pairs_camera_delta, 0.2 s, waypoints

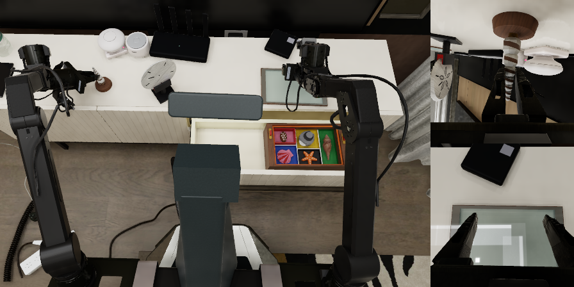R 273 -251 1004, 3 -46 89, 100 4 -1, 90. L -391 -224 993, 62 -26 74, -69 -63 36, 14. Camera 1069, 1 -36 -93

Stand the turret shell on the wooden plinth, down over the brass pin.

R: position x=+0 y=+0 z=+0 rotation rx=-0.1 ry=-0.5 rz=-0.4 grip=+1 | L: position x=+0 y=+0 z=+1 grip=+37
